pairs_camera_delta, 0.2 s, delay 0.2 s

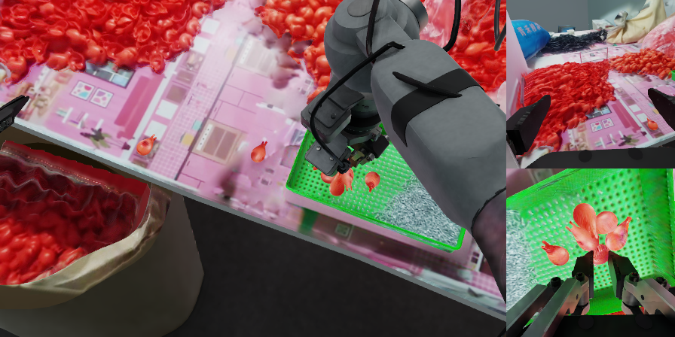R 129 -13 1005, 4 35 94, -76 -60 25, 18. L -308 -117 881, 62 -59 51, 77 59 -25, 100. Camera 959, 0 -36 -93

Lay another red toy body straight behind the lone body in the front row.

R: position x=-1 y=-16 z=-44 grip=-7
